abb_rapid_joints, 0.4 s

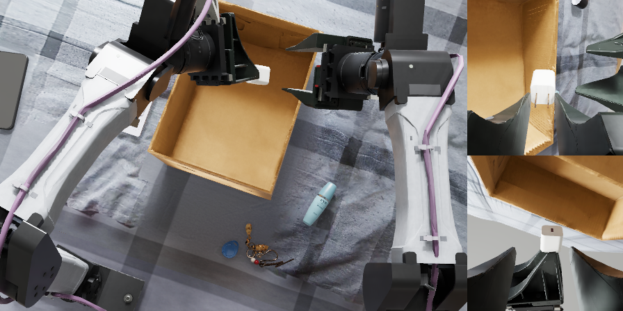R joints 19 126 124 -68 -29 94, 433 16 209, 14 56 -82, -92 -24 -32, 57. L joints -9 96 78 -28 28 -34, 410 88 201, 54 -56 -63, 1 -75 67, 25. Camera 140 13 965, 17 6 -98, 33 -94 0
T_ROB_R: MoveAbsJ [18.8,125.5,124.5,-68.3,-29.1,94.2], vmax, fine, tool0;
T_ROB_R: g_MoveTo 57.2;
T_ROB_L: MoveAbsJ [-8.6,96.1,78.4,-27.7,28.0,-33.9], vmax, fine, tool0;
T_ROB_L: g_MoveTo 25.1;

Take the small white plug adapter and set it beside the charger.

T_ROB_R: MoveAbsJ [18.2,118.8,119.8,-72.8,-28.6,81.3], vmax, fine, tool0;
T_ROB_R: g_MoveTo 58.1;
T_ROB_L: MoveAbsJ [7.9,99.7,88.5,-51.8,28.5,-6.7], vmax, fine, tool0;
T_ROB_L: g_MoveTo 0.0;
